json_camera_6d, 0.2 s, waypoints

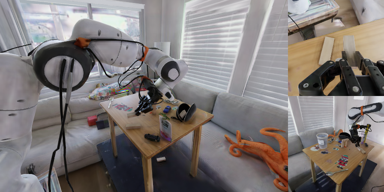R -35 89 674, -67 71 20, -23 -46 86, 25. Camera 402, -2 -92 -39
{"arm": {"position": [-0.035, 0.089, 0.674], "rotation": [-0.700, -0.532, -0.477, -0.234, -0.460, 0.857], "gripper": 0.025}}

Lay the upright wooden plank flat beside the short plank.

{"arm": {"position": [-0.037, 0.090, 0.677], "rotation": [-0.667, -0.615, -0.422, -0.148, -0.445, 0.883], "gripper": 0.000}}
